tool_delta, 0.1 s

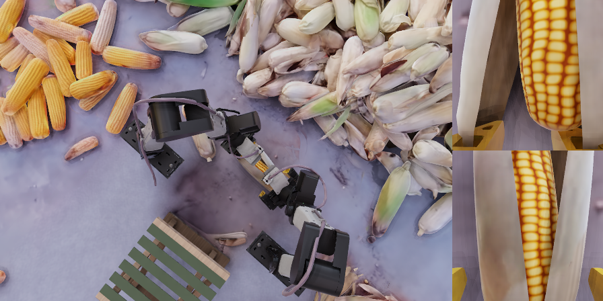R 150 1145 5, -32 87 37, 73 -2 68, 88. L 54 1158 121, 38 87 -30, -68 5 -73, 31. Camera 1186, -1 99 10, 100 1 0

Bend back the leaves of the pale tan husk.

R496501500498497499502 L500500500500500500501
